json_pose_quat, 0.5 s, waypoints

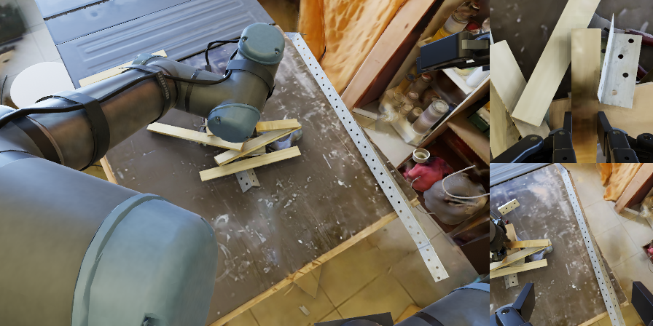R 369 -347 439, 49 -1 -87, -2 -100 -1, 88. L 535 -105 57, 10 5 -99, 99 4 11, 25. Camera 91 -13 779, 43 -11 -90, -13 -99 6
{"right": {"position": [0.369, -0.347, 0.439], "rotation": [0.000, -0.967, 0.012, -0.254], "gripper": 0.088}, "left": {"position": [0.535, -0.105, 0.057], "rotation": [0.019, 0.689, 0.722, 0.055], "gripper": 0.025}}

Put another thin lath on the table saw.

{"left": {"position": [0.535, -0.104, 0.110], "rotation": [0.015, 0.689, 0.722, 0.052], "gripper": 0.000}}
